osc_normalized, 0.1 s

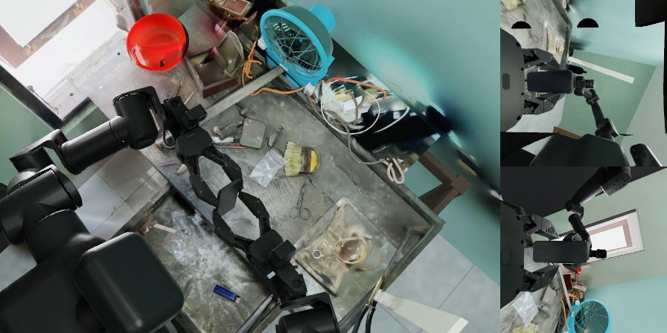R 300 68 191, 0 99 -13, 97 -3 -26, 74. L 310 74 228, -6 -100 -7, -97 4 25, 61. Camera 209 -128 1395, 15 19 -97, 78 -63 0

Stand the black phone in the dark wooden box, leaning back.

[-0.001, 0.000, -0.004, -0.015, -0.001, -0.001, -0.67, 0.005, 0.032, -0.003, 0.000, 0.001, 0.013, 0.61]
